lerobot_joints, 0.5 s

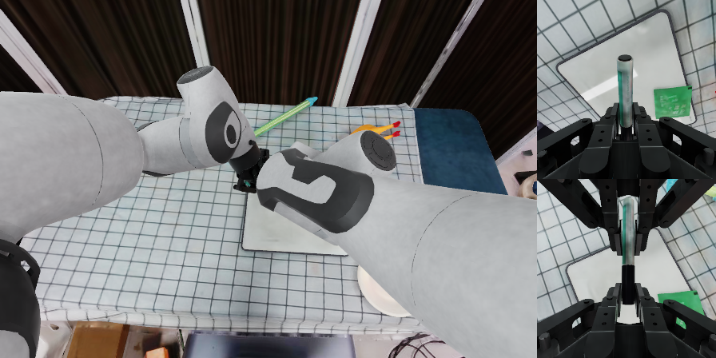R joints 21 6 1 -139 47 157 -129, 499 -32 142, 17 38 -91, 90 -43 -1, 15. L joints 4 19 -21 -119 -21 131 -111, 527 27 142, -16 -35 -92, 90 -43 0, 14. Camera 183 -8 792, 49 3 -87, 6 -100 0
{"right_j1.pos": 20.7, "right_j2.pos": 6.2, "right_j3.pos": 1.2, "right_j4.pos": -139.1, "right_j5.pos": 46.8, "right_j6.pos": 157.1, "right_j7.pos": -129.0, "right_grip.pos": 17, "left_j1.pos": 3.9, "left_j2.pos": 18.6, "left_j3.pos": -20.8, "left_j4.pos": -118.9, "left_j5.pos": -21.3, "left_j6.pos": 130.9, "left_j7.pos": -110.9, "left_grip.pos": 16}

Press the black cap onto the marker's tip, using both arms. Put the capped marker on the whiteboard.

{"right_j1.pos": 20.9, "right_j2.pos": 6.6, "right_j3.pos": 1.3, "right_j4.pos": -138.7, "right_j5.pos": 46.2, "right_j6.pos": 157.3, "right_j7.pos": -128.2, "right_grip.pos": 41, "left_j1.pos": 3.6, "left_j2.pos": 18.7, "left_j3.pos": -20.9, "left_j4.pos": -118.7, "left_j5.pos": -21.2, "left_j6.pos": 130.5, "left_j7.pos": -111.3, "left_grip.pos": 0}
